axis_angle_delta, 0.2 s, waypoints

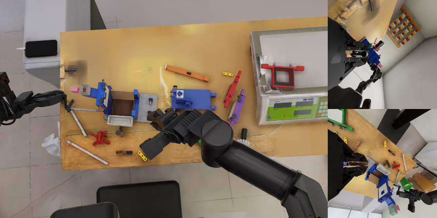R 377 -156 144, 27 41 -87, 76 47 45, 14. L 490 174 115, 6 -98 17, -68 8 73, 21. Camera 206 -187 1113, 21 -1 -98, -6 -100 0

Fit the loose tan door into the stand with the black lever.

right position: 1.5 1.8 1.0; rotation: 0.91 0.21 -0.37 9.6; gripper: 0.0
left position: 0.0 0.0 0.0; gripper: 0.0
